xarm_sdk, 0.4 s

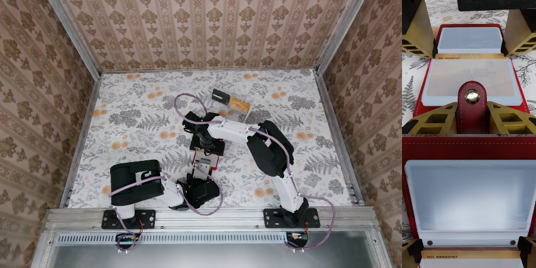R 278 1 22, 10 0 -99, -22 -97 -2, 84. L 201 19 18, 88 -20 -42, -23 -97 -2, 21. Camera -166 -1 954, 49 3 -87, 0 -100 -3
right.set_servo_cartesian([278.4, 1.4, 22.1, -178.9, -5.9, -13.0])
right.set_gripper_position(762)
left.set_servo_cartesian([200.6, 19.1, 17.5, -176.6, -64.9, -16.4])
left.set_gripper_position(187)

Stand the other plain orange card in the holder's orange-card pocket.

right.set_servo_cartesian([286.7, -0.6, 26.9, -178.9, -5.9, -13.0])
right.set_gripper_position(706)
left.set_servo_cartesian([198.7, 16.4, 18.7, -178.5, -65.0, -15.1])
left.set_gripper_position(0)
